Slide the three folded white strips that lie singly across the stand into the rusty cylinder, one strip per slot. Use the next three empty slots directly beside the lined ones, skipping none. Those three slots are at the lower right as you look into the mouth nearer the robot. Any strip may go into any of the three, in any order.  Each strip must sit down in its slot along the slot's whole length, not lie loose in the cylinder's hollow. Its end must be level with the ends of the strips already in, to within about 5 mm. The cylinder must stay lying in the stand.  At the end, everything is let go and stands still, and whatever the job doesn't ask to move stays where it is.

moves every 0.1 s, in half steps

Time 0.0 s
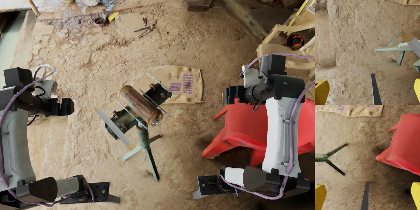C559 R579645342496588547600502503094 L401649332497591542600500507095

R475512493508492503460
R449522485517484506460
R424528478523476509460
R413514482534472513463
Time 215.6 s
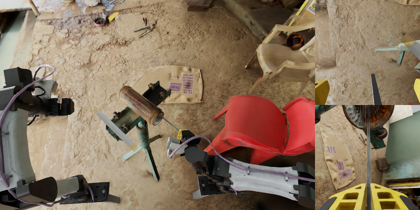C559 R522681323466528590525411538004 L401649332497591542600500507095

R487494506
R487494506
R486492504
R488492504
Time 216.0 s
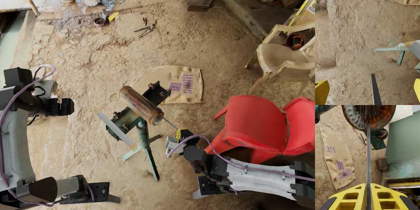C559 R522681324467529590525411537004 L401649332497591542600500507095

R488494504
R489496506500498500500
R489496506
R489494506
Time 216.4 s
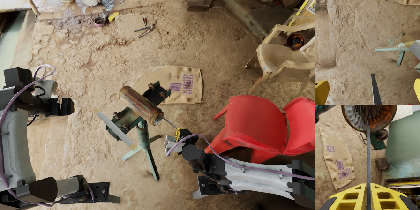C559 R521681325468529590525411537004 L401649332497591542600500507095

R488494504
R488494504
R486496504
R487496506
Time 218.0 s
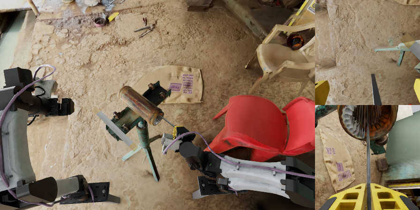C559 R518680327467528590525411537004 L401649332497591542600500507095

hold
hold
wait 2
R500500500500502498500
R498500502
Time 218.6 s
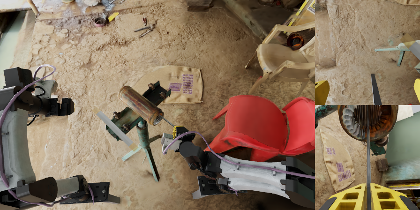C559 R517680327466529590524411538004 L401649332497591542600500507095

hold
R501502504
R501502504
R499502504
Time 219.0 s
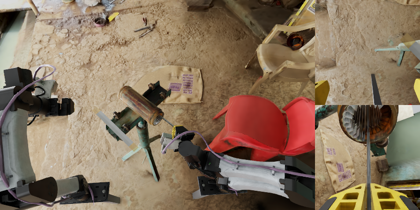C559 R517680327466529590524411538004 L401649332497591542600500507095

R497502506
R497502506
R497502506
R497500506500504500500
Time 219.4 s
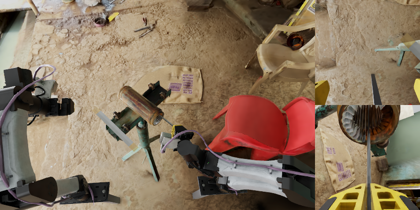C559 R516680328467529590524411538004 L401649332497591542600500507095

R495500507
R495500507
R497500506
R499500506
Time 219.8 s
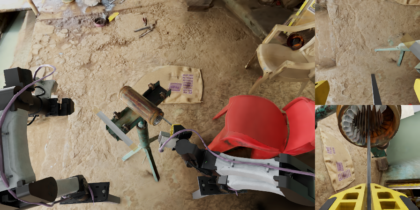C559 R515680329468530590523410538004 L401649332497591542600500507095

R497500506
R497500506
R497500506
R497500506
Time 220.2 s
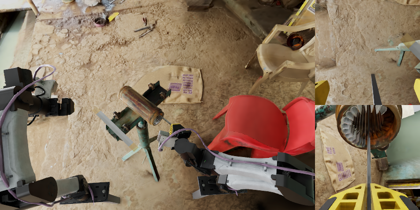C559 R514681330468530590524411538004 L401649332497591542600500507095

R497500506
R495500507
R495500507
R495500507
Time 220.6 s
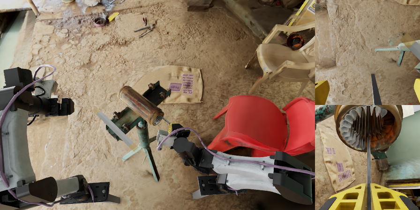C559 R513681331468530590524411538004 L401649332497591542600500507095

R497502506
R497502506
R497502506
R495500507
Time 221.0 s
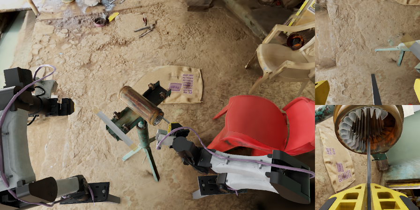C559 R512681331468530590524411538004 L401649332497591542600500507095

R495500507
R495500507
R497500506
R497502506
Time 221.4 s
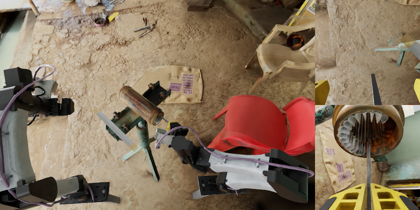C559 R511681332468530590524411538004 L401649332497591542600500507095

R497502506
R497502506
R495500507
R495500507
